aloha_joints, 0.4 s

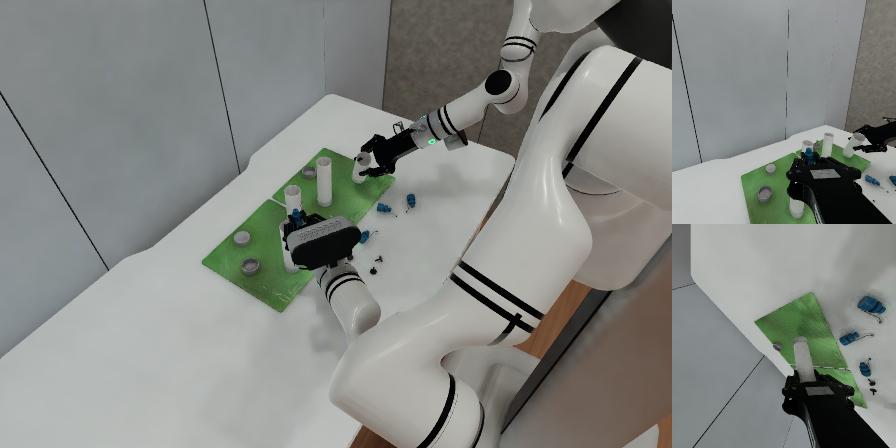R joints 47 83 -2 102 -25 -55 78, 393 -114 108, 71 32 -63, -68 54 -49, 31. L joints -9 -87 160 80 115 -42 -165, 383 138 162, 81 -54 -23, -54 -84 6, 19. Camera 22 571 747, 37 -57 -73, -84 -54 0
[-0.163, -1.516, 2.788, 1.390, 2.003, -0.730, -2.876, 0.31, 0.816, 1.456, -0.036, 1.779, -0.437, -0.955, 1.358, 0.51]

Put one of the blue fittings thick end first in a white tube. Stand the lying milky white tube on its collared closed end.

[-0.234, -1.567, 2.852, 1.151, 2.116, -0.910, -3.021, 0.12, 0.709, 1.460, 0.073, 1.781, -0.427, -0.910, 1.531, 0.35]
